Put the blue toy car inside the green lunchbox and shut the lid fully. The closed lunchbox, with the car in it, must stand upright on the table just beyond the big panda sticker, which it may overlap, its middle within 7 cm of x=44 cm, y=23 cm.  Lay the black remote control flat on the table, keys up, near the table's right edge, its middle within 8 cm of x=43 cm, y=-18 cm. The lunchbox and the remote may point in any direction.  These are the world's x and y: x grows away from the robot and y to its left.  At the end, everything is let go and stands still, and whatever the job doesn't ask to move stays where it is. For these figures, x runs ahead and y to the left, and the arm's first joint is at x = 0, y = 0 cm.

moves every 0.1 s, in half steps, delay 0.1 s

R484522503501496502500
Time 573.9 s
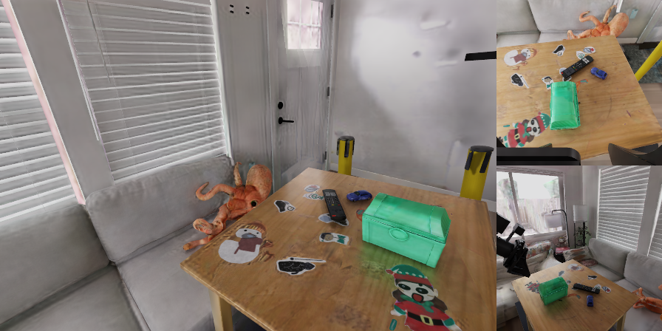C521 R601536335451566558576499565074

R465544506501494502500
R449568509501490502500
R445586506498490501500
R449582509500490500500
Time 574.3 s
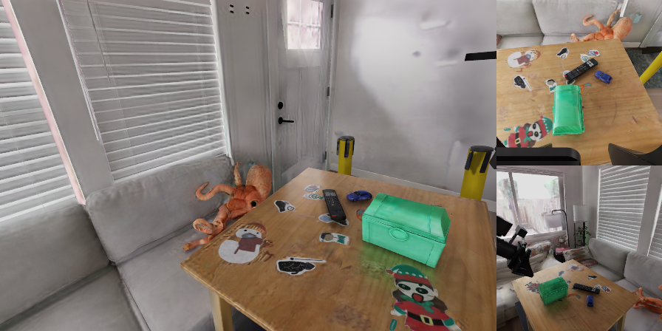C521 R595542336448564556573499568074

R464556508501494502500
R467540509502494504500
R469534508502496504500
R471542505501494502500
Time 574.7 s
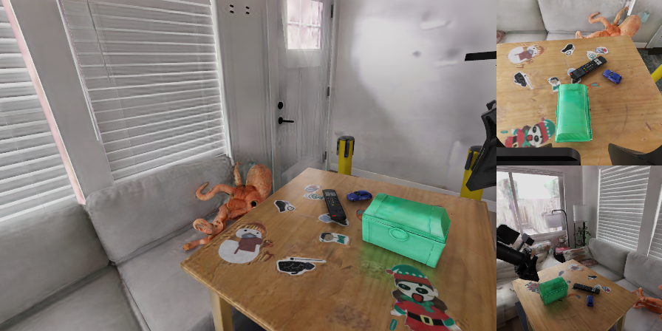C521 R590548338446562556572499570074

R475550499
R483548497
R486540498
R486538498497496499500
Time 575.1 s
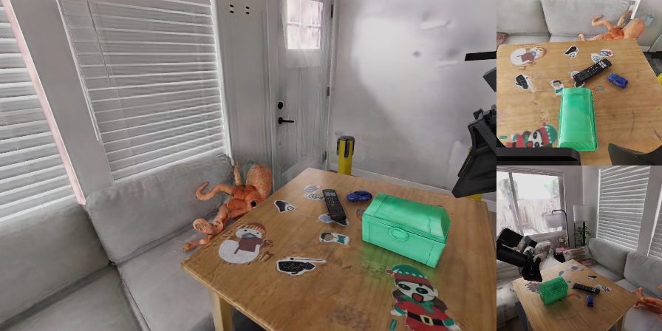C521 R587552338444562555570499571074

R488538497
R489542496496496497500
R490540494496496495500
R495536494494496496500
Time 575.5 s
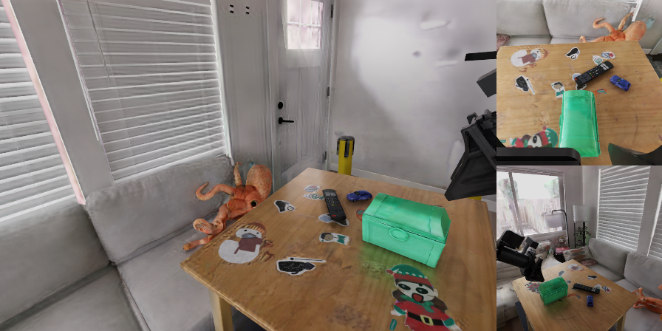C521 R585553339443561556570500572074

R498532492494498496500
R501530493494498496500
R503530492496498495500
R503530492495498494500
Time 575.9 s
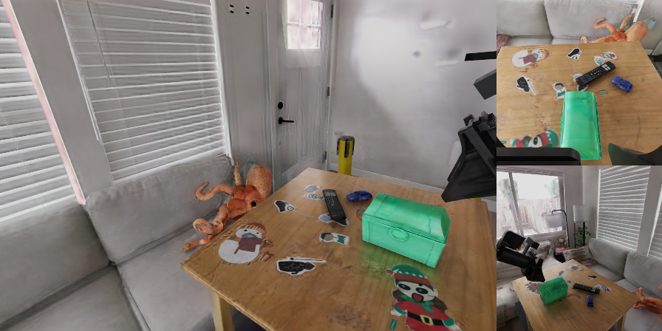C521 R584554339442560555569500572074

R505528491495500494500
R502518495
R502508495
hold
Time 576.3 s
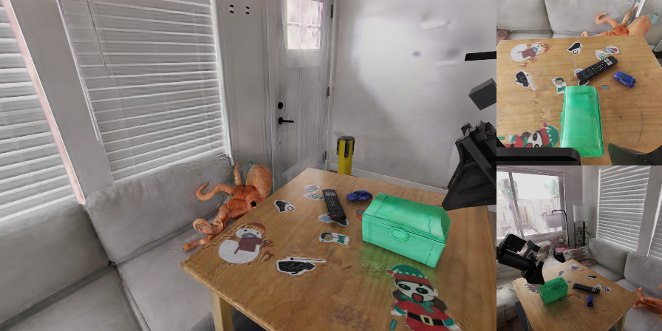C521 R585557338443563554569500573074

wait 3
R484512517
R465522534
R467518533
R461506539504500505500
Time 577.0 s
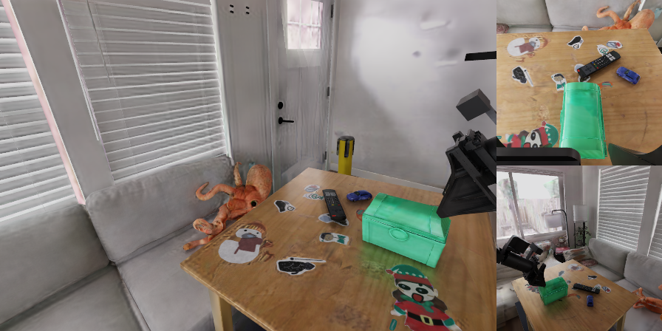C521 R583565340447568550569500573074

R458488542510500511500
R453486549510500513500
R462484540510500511500
R473488531509500509500
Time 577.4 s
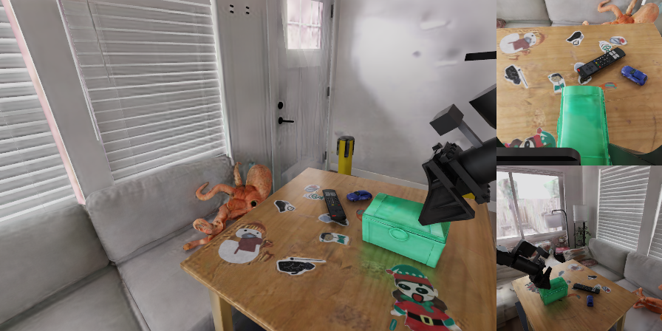C521 R579568343446567551569500573074

R477488526509500509500
R480490527509500509500
R481496525506500508500
R483500521506500508500
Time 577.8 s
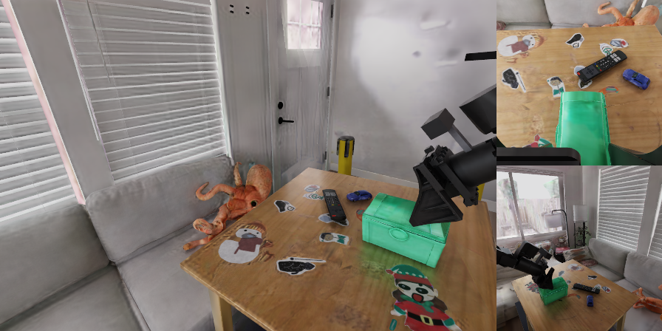C521 R577569345445566552569500573074

R484502518505500506500
R486504518505500506500
R491506513504500505500
R494504510
